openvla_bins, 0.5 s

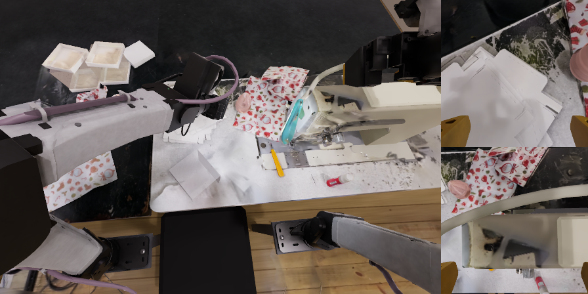R 286 -132 336, -8 -9 99, 100 -5 8, 94. L -38 -146 554, 17 -33 93, 93 36 -4, 77. Camera 568, 4 -38 -92

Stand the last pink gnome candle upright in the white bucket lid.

128 128 128 128 128 128 255 168 123 135 108 130 149 210
